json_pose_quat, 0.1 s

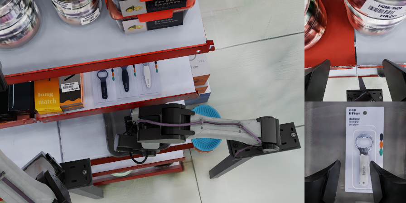R 179 46 41, 75 5 -66, 2 -100 -4, 49. L 187 349 733, 85 -1 -53, -3 -100 -2, 87. Camera -152 52 1430, 28 -5 -96, -18 -98 0
{"right": {"position": [0.179, 0.046, 0.041], "rotation": [0.025, -0.910, -0.001, -0.414], "gripper": 0.049}, "left": {"position": [0.187, 0.349, 0.733], "rotation": [0.001, -0.875, 0.016, -0.484], "gripper": 0.087}}

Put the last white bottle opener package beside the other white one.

{"right": {"position": [0.177, 0.038, 0.035], "rotation": [0.014, -0.912, -0.007, -0.410]}}
